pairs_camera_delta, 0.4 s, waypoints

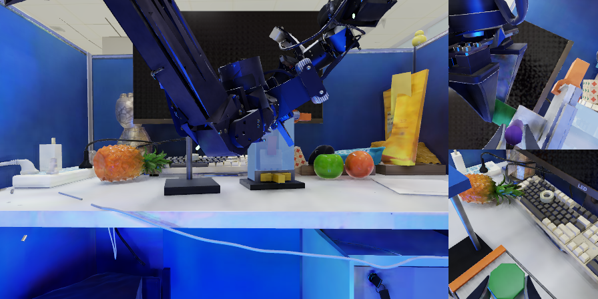R 110 -145 608, -73 42 54, 59 -3 81, 24. L 112 -106 545, 41 -35 84, 50 86 11, 12. Camera 99, -1 -100 -2

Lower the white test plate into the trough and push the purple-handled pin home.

R: position x=+0 y=-1 z=+0 rotation rx=+0.1 ry=-0.2 rz=-0.1 grip=-11 | L: position x=-1 y=+0 z=+12 rotation rx=+0.3 ry=+0.2 rz=-0.4 grip=-11
